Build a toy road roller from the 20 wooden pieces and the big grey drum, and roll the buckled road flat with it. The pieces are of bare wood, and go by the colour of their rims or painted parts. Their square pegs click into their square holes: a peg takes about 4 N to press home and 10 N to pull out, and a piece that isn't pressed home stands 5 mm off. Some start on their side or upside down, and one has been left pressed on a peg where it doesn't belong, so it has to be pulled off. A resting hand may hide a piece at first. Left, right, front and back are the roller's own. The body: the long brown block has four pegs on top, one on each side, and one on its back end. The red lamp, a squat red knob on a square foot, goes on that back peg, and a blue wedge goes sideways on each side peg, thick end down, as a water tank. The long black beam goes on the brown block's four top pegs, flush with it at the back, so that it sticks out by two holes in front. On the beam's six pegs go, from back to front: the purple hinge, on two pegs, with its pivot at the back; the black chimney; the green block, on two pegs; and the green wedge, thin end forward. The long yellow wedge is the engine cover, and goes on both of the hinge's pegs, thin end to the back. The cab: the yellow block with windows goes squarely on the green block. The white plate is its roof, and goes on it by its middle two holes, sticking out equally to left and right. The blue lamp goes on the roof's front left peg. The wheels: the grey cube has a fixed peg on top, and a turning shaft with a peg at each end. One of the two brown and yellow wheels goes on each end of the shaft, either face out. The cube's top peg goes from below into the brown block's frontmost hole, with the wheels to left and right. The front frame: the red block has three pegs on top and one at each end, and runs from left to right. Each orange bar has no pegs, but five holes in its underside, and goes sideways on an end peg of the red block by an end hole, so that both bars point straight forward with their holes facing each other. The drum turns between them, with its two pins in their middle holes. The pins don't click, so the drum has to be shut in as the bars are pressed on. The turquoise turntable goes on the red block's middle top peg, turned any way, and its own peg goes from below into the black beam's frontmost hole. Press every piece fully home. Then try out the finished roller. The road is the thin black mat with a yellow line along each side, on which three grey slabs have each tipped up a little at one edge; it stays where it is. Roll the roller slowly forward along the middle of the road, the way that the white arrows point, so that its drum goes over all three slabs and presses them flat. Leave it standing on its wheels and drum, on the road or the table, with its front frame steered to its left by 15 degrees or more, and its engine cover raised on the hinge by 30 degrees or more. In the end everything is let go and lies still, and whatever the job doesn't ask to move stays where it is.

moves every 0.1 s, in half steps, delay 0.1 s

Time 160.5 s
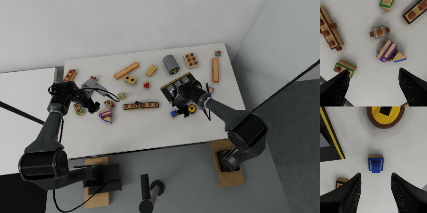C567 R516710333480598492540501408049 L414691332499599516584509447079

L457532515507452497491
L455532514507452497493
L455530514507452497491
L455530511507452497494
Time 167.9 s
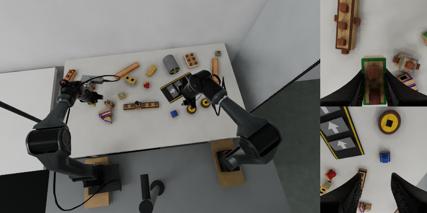C567 R522692340474597503530511405049 L411706345496598521600506492031

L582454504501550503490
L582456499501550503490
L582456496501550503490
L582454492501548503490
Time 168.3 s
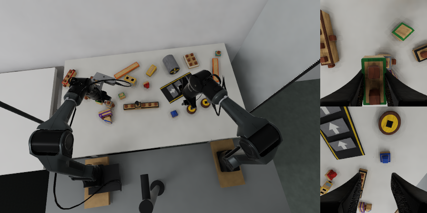C567 R522691340474597503530511405049 L424702346499598520592508462031

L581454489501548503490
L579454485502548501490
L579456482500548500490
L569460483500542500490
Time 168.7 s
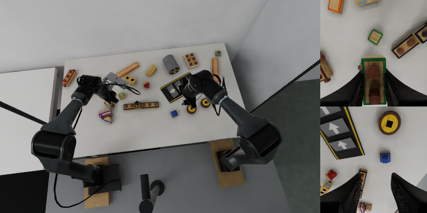C567 R522691340474597503530511405049 L435698345502598519580510441031

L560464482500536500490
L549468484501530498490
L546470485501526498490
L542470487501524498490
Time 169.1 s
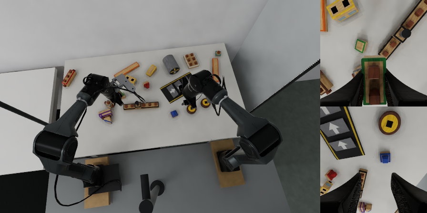C567 R522691340474596503530511405049 L444695343504598518567510427031

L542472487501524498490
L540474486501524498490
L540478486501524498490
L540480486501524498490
